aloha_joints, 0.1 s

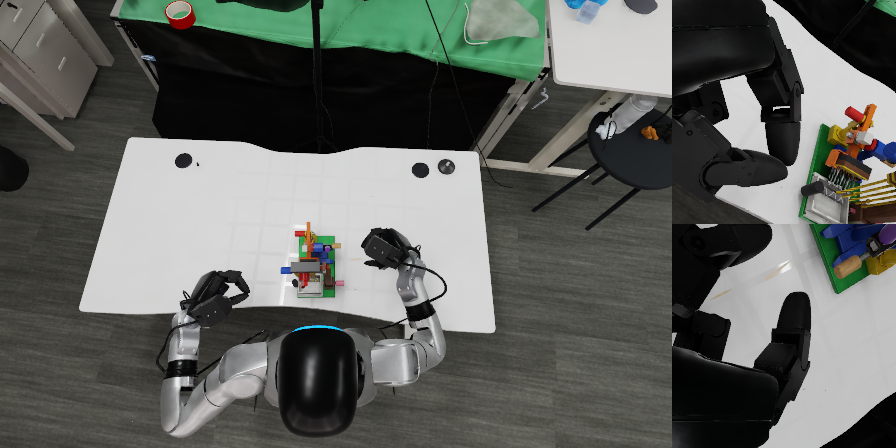R joints -8 -35 8 -20 -13 40 30, 276 -117 125, -15 70 -70, 99 10 -12, 38, tips 3 62 134, 1 109 129, -42 45 65. L joints 37 49 18 -23 -11 -7 -23, 170 194 164, -6 -70 -71, -98 18 -9, 0, tips 17 -82 121, 16 -86 126, -36 -43 61. Camera -3 -33 1091, 36 0 -93, -2 -100 0
[0.642, 0.852, 0.320, -0.394, -0.189, -0.128, -0.399, 0.00, 0.017, -0.082, 0.121, 0.016, -0.086, 0.126, -0.036, -0.043, 0.061, -0.134, -0.616, 0.139, -0.344, -0.221, 0.699, 0.525, 0.38, 0.003, 0.062, 0.134, 0.001, 0.109, 0.129, -0.042, 0.045, 0.065]

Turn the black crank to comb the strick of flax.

[0.642, 0.852, 0.320, -0.394, -0.189, -0.128, -0.399, 0.00, 0.017, -0.083, 0.121, 0.016, -0.087, 0.126, -0.036, -0.043, 0.060, -0.003, -0.691, -0.029, -0.416, -0.134, 0.534, 0.578, 0.44, 0.003, 0.063, 0.134, 0.001, 0.108, 0.129, -0.042, 0.045, 0.065]
